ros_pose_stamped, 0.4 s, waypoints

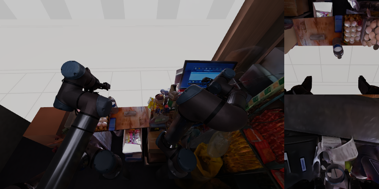R 522 -549 390, 24 1 -97, -3 100 0, 38. L 380 293 614, 48 -2 -88, 0 100 -2, 87. Camera -118 37 1161, 64 -2 -77, -2 -100 1
right_pose: {position: {x: 0.5219, y: -0.5487, z: 0.3899}, orientation: {x: -0.016, y: 0.993, z: 0.003, w: 0.119}}
right_gripper: {position: 0.0383}
left_pose: {position: {x: 0.3799, y: 0.2929, z: 0.6142}, orientation: {x: -0.003, y: 0.969, z: -0.010, w: 0.246}}
left_gripper: {position: 0.0874}

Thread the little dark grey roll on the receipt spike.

right_pose: {position: {x: 0.5233, y: -0.5506, z: 0.3599}, orientation: {x: -0.015, y: 0.993, z: 0.003, w: 0.119}}
right_gripper: {position: 0.0000}
